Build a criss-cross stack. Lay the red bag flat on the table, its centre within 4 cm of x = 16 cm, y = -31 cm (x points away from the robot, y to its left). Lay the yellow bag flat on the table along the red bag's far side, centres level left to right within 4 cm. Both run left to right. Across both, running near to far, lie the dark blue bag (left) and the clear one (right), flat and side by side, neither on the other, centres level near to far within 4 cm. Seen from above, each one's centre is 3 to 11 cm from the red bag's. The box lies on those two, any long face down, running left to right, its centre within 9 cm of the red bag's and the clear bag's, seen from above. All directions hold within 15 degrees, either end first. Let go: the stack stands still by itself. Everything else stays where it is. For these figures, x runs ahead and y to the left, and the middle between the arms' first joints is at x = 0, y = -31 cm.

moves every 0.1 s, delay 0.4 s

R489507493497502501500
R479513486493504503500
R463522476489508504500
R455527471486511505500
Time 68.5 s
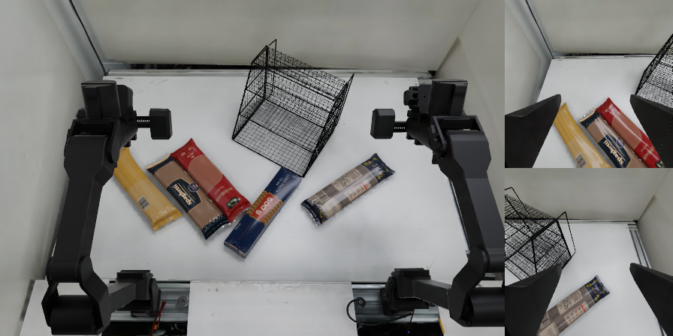C560 R589672379500565576600501499085 L435668380499562579600502499085

R448532470484511506500
R448532472484512507500
R445531474484511507500
R444532476483512506500
R443532480482512506500
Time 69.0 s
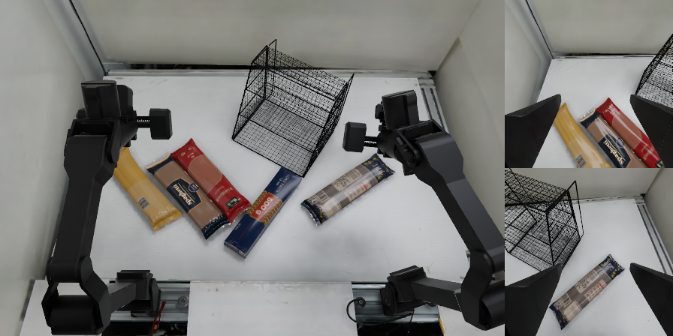C560 R570683367505579562599506485085 L435668380499562579600502499085

R442532482482512507500
R441532485482512507500
R440533485482512507500
R440532486482512507500
R441531486482512507500
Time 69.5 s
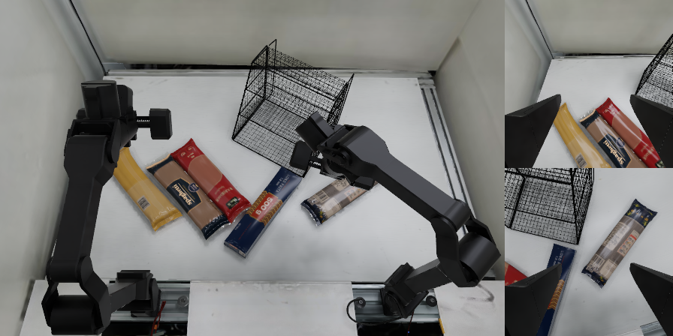C560 R542699356506594534592507462085 L435668380499562579600502499085

R452525489486510506500
R463519491489507504500
R481509496495504502500
R493502498
hold
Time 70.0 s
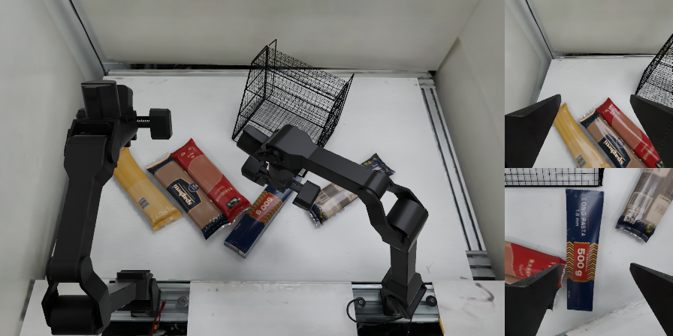C560 R514715348501600504581502442085 L435668380499562579600502499085

hold
hold
R501510502
R502520504
R501529504
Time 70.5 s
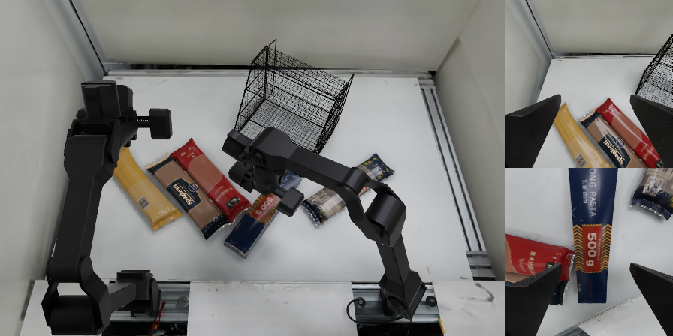C560 R509718347500600499580500439085 L435668380499562579600502499085

R501532503
R500528502
R500523501
R499520500
R499520500
R499512500500500500460
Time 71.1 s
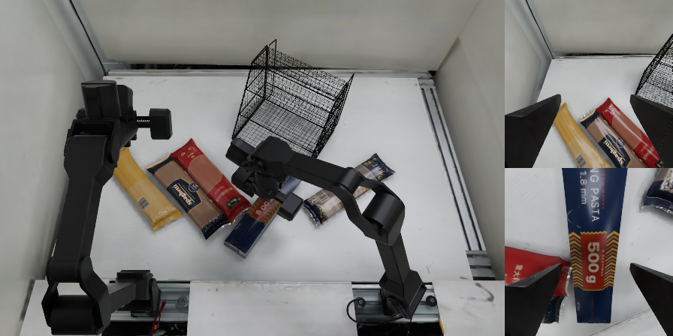C560 R510731348499600500579500439085 L435668380499562579600502499085

R500505500500500500460
R500501500500500500465
R501500499500500500476
R500500499500500500477
R501501499499500500478
